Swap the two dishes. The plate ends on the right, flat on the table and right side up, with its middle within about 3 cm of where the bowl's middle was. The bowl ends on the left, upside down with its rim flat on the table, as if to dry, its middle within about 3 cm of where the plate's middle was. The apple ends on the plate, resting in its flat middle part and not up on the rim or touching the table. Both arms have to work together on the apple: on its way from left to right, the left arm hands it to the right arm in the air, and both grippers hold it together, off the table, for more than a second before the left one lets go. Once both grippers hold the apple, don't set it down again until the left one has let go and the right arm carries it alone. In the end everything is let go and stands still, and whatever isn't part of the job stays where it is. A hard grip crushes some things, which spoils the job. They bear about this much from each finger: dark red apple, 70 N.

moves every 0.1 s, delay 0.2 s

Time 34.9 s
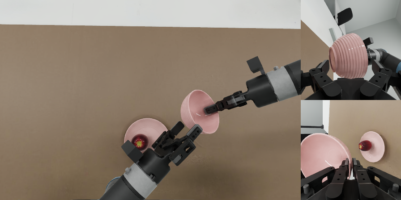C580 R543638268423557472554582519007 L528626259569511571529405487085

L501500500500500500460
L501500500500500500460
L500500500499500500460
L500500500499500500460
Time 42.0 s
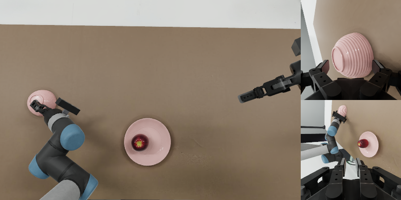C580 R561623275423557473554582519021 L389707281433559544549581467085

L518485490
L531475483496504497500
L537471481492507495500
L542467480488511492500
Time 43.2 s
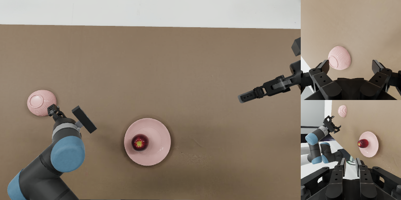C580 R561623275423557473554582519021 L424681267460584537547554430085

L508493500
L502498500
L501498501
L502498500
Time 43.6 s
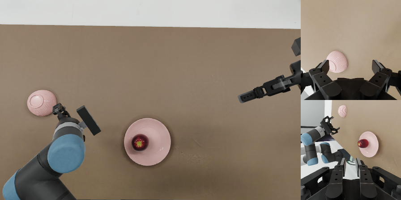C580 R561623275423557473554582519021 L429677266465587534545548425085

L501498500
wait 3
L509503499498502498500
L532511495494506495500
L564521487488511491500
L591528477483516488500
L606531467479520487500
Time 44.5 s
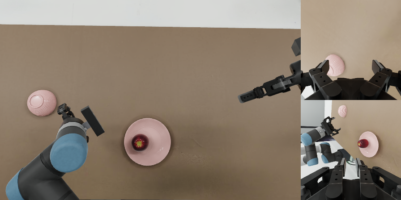C580 R561623275423557473554582519021 L436679264470590532543543421085

L609531459478521486500
L601527455480520487500
L582521459483516489500
L553513471489511493500
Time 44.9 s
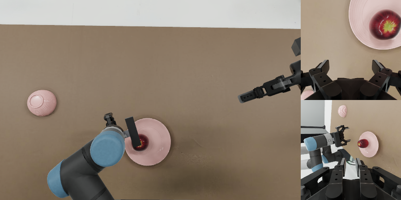C580 R561623275423557473554582519021 L473690252491599512527514405085

L524507486495505497500
L506503496
L501502500
L500502500
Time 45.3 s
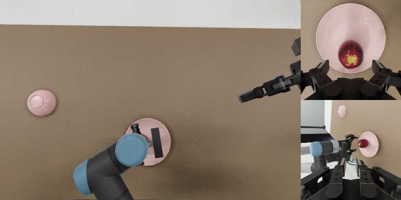C580 R561623275423557473554582519021 L491694243500600500515500401085

L500502500
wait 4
L500505499
L501510499
L501515499
L500516500
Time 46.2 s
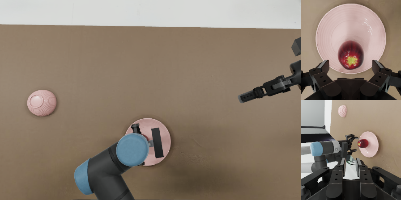C580 R561623275423557473554582519021 L491695243500600500515500401085

L499516499
L498516499
L497516499
L497516499
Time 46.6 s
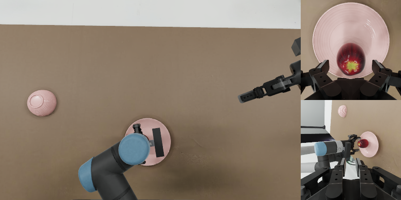C580 R561623275423557473554582519021 L492699243501600500515500401085

L497516499
L497517499
L497517499
L497516499
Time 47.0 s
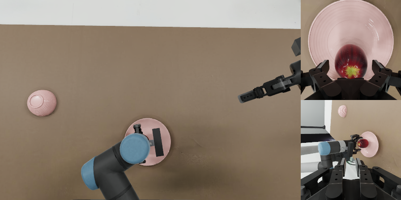C580 R561623275423557473554582519021 L492705243501600500515500401085

L497512499
L497509498
L497506498
L497504499
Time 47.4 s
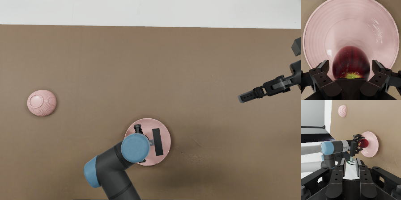C580 R561623275423557473554582519021 L492709243501600500515500401085

L497503499500500501460
L497503499500500501460
L497502499499500501460
L497501499499500500460
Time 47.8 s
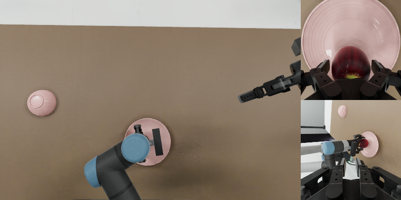C580 R561623275423557473554582519021 L492710243500600501515500401077

L496496498499500501460
L497489498499500501460
L499478500
L501473501
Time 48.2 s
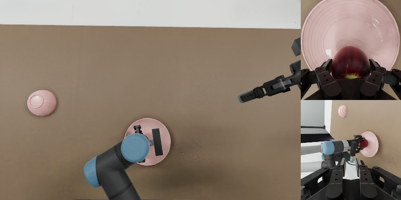C580 R561623275423557473554582519021 L492709242500600500515500401071

L503469502502500492490
L504469502503500484490
L505469503504499478490
L506469503503499477490
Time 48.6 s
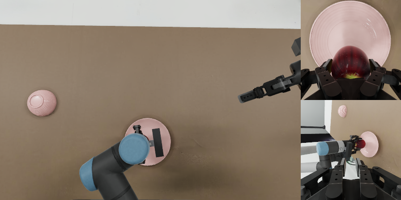C580 R561623275423557473554582519021 L492700243504600501514500401071

L506469504503500477490
L506469504503500477490
L506470504504500478490
L507470504504500478490
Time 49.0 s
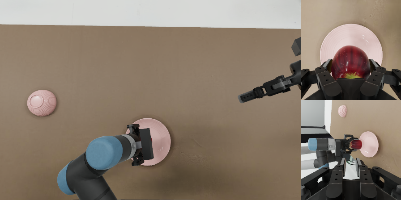C580 R561623275423557473554582519021 L495689244533594505515500401071

L508470504504500478490
L508470505503500477490
L509470505503499477490
L509471506503500478490
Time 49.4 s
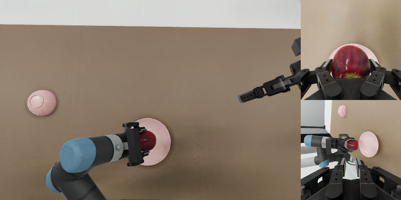C580 R561623275423557473554582519021 L499678246558581509514500401071

L510472506503500478490
L511472506503500478490
L512472507503499478490
L512472507503499478490
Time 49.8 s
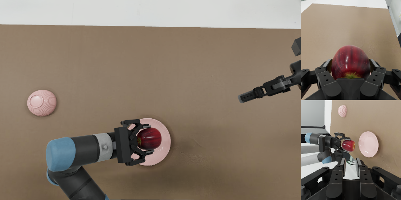C580 R561623275423557473554582519021 L503667248579560512514501401071

L513471509503500478490
L514471509503500477490
L515470510503500478490
L516470510503500477490
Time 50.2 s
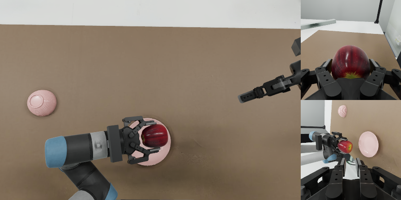C580 R561623275423557473554582519021 L509656251593535514515500401071

L517469510503500478490
L517469511503500477490
L518469511503500478490
L518470512504500478490
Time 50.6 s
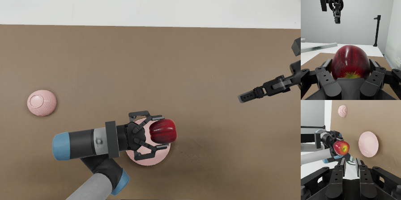C580 R561623275423557473554582519021 L515645254599507515515500401071

L519470512504500478490
L520469512503500477490
L517475510502500481490
L513481508502500486490
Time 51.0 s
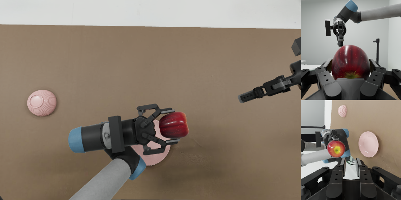C580 R561623275423557473554582519021 L521634258596478515515501401071

L506491504501500493490
L503495501
hold
hold
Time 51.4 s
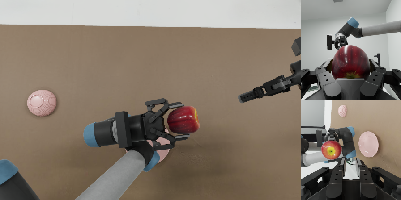C580 R561623275423557473554582519021 L526628261592463514515500401071

hold
R499503501
R496511502
R492525504500500498500
R488538505
R484550506500499497500
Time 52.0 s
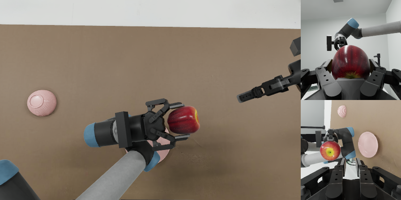C580 R561626275423558473554582519021 L526628261592463514515500401071

R480559504500499497500
R475567501500499496500
R472571495501499496500
R470574491501499496500
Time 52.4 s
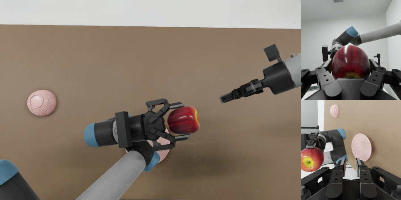C580 R555644277425561473557580520021 L526628261592462514515500401071

R469574485501499496500
R468573480501499496500
R468569474501499497500
R469564471501500497500
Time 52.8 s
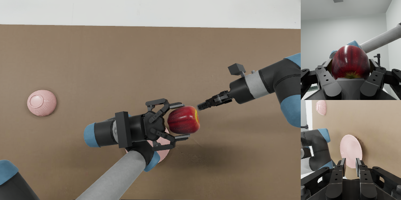C580 R545670274429565473561576522021 L526628261592462514515500401071

R472557468501500497500
R475549468501500497500
R479541469
R482533473501500499500
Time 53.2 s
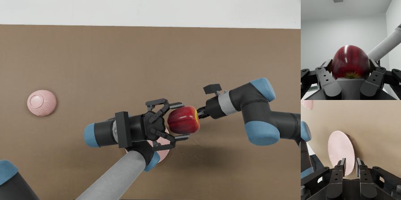C580 R534693264431568474564573523021 L526628261592462514515500401071

R487524479
R491515486
R496506493
R497502497
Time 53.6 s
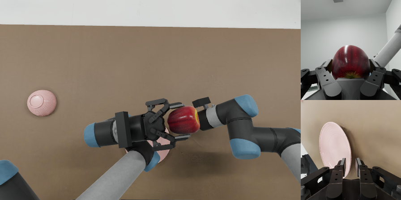C580 R529703256432569475565572524021 L526628261592462514515500401071

R498500498
R499500499
R499500499
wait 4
R495503498
R491505497
R489508496
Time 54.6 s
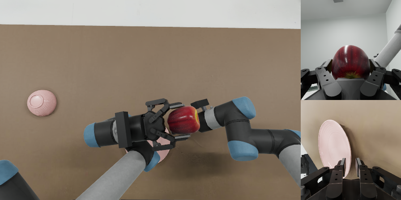C580 R528705254432569475565572524021 L526628261592462514515500401071

R490509496
R490511496
R490511496
R490511496
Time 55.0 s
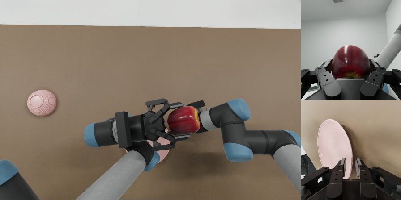C580 R524708253432569475565572524021 L526628261592462514515500401071

R491510496
R494508497
R496505498
R497504498
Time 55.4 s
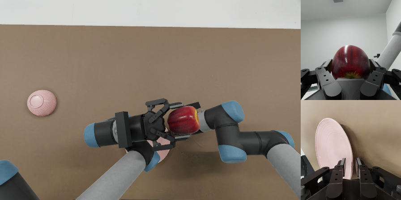C580 R521711252432569475565572524021 L526628261592462514515500401071

R498503498
R499503499
R499502499500500499479
R499502500500500499479
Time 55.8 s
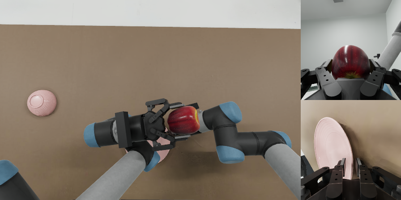C580 R520712252432569475565572524021 L526628261592462514515500401071

R500501500500500499481
R501500500500500500495
R501494500500500500494
R500488500500500500494
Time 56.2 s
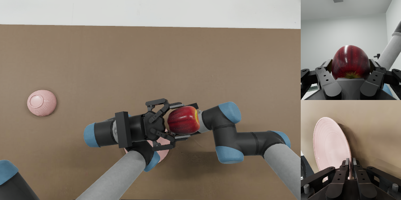C580 R520712251433570475566572524006 L526628261592462514515500401071

R500478501
R500473502
R501479502
R501490502
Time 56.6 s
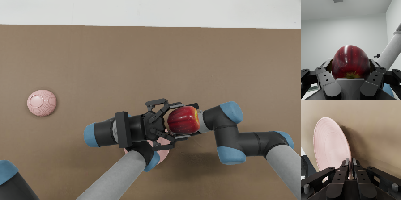C580 R520708251433570475565572524006 L526628261592462514515500401071

R501498501
R501498501
R501498502
R500499501
hold
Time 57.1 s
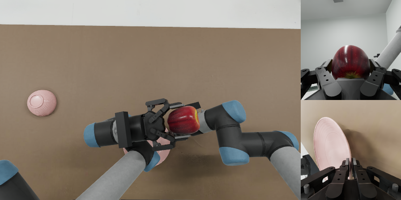C580 R520704251433570475565572524006 L526628261592462514515500401071

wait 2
R506500504
R521501515500505500494
R543502530500511500494
R567503543499518500494
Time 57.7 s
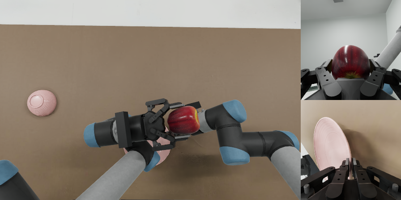C580 R521704252433570476566572524006 L526628261592462514515500401071

R589504549499522500494
R608505550499525501494
R622505545500528501494
R633506535500529501494
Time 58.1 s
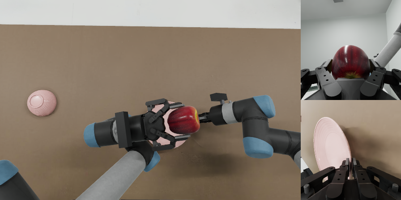C580 R547704267429570491569572509006 L526628261592462514515500401071

R637506523500530501494
R636506509499529501494
R628506498499528501494
R614505489499525501494
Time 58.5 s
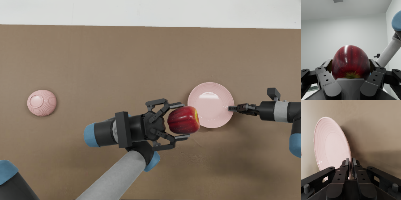C580 R595706279430569517567572483006 L526628261592462514515500401071

R595505484500521501494
R572504484500516501494
R544504488500510500494
R519503495500504500494
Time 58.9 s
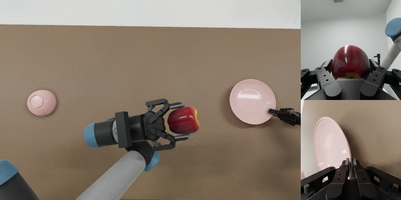C580 R635707275438569537559572464006 L526628261592462514515500401071

R504502499
hold
hold
hold
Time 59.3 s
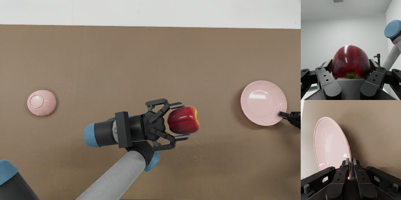C580 R643707273440569541557572461006 L526628261592462514515500401071

R499507500
R500513500
R500513500
R499509500
R499505499
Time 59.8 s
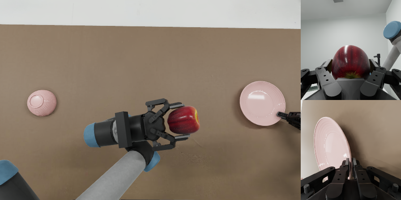C580 R643710273440569541557572461006 L526628261592462514515500401071

R499504499
R499503499500500501516
R499502500500500501516
R499502500500500501516
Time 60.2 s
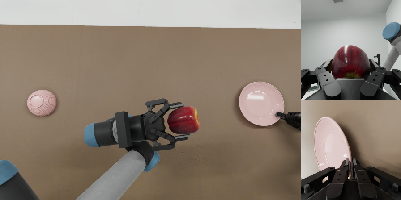C580 R643712273440569541557572461006 L526628261592462514515500401071

hold
R512487491
R525471483
R518467485
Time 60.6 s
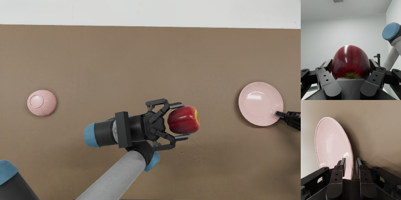C580 R643712272440568541556573461021 L526628261592462514515500401071

R501474494
R480474499
R471469499
R461465498500498500540
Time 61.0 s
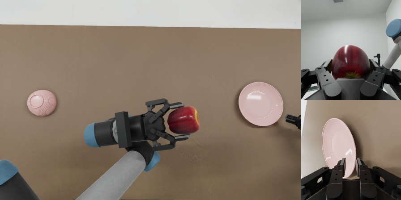C580 R647702268440568541556573461021 L526628261592462514515500401071

R458466498500496501540
R454465497501492503540
R453465497501491505540
R451465497502489506536
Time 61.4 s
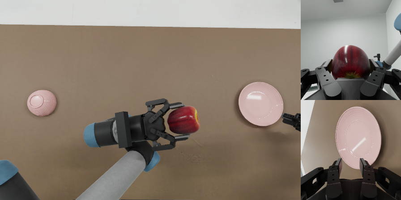C580 R634690267438568539556573462043 L526628261592462514515500401071

R452465498502489505524
R451465498502489505511
R451464498502490504500
R449464498502489505500
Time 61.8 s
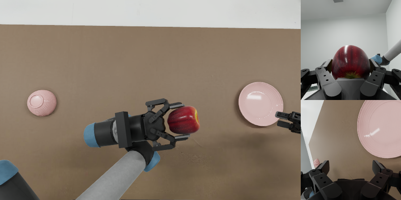C580 R616678266428562531555578471085 L526628261592462514515500401071

R449464498502489505500
R449464498502489505500
R449464497502490505500
R448464497502489505500
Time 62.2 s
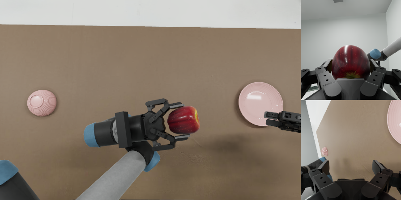C580 R598666266421557522553582479085 L526628261592462514515500401071

R448464497502489505500
R447464497502489504500
R447464497502489505500
R447464497502489505500
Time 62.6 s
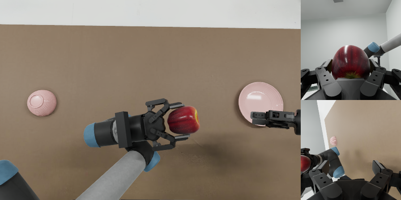C580 R582655265415552513550586487085 L526628261592462514515500401071

R447464497502489505500
R447465496502490505500
R446465496502489505500
R446466497502489505500
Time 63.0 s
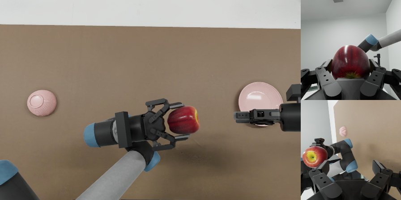C580 R560641264411545501545589496085 L526628261592462514515500401071

R446466497501489505500
R456472497501491505500
R465478498501493504500
R482489499501496502500
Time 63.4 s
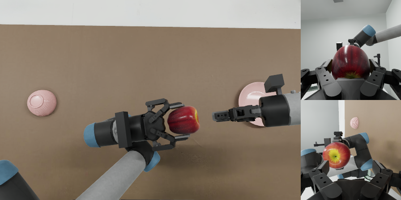C580 R541629262409539490539592503085 L526628261592462514515500401071

R492495500
hold
hold
hold
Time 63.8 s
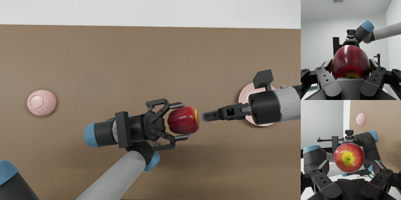C580 R535625262408537486537593505085 L526628261592462514515500401071

hold
R497498500 L502498500
R495496499 L505495501
R493494499 L507491501
R493493499 L507488501
R493491499 L506486501
R493490499 L506486501
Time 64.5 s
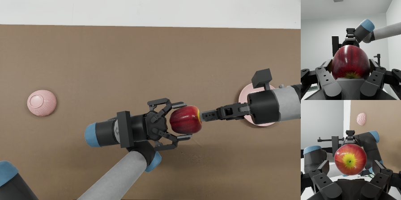C580 R533624262408537486537593505085 L527627261592463514515499401071

R493490498 L506485502
R493490498 L507485502
R493490498 L507484502
R493489498 L507485501
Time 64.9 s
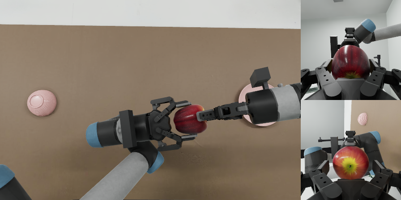C580 R531622262408537486537593505085 L530622261592463514515499401071

R495492498 L504488501
R497494499 L502492501
R498496499 L501494501
R498497499 L501495501
